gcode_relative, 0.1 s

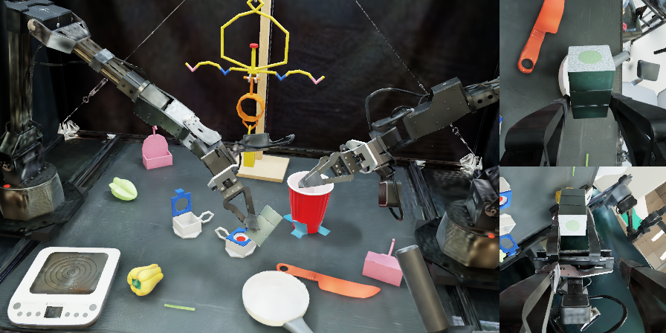R -79 -124 201, -40 80 -45, -84 -12 53, 60. L -120 -36 124, -37 -66 -65, -81 -11 57, 36. Camera -808 -98 618, 88 9 -47, 12 -99 4

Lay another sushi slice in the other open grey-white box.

T1 G91 G1 X0.0 Y0.0 Z0.0 A-0.1 B-0.1 C0.3 S60.4
T2 G91 G1 X-0.1 Y0.3 Z0.1 A0.2 B0.1 C-0.1 S0.0
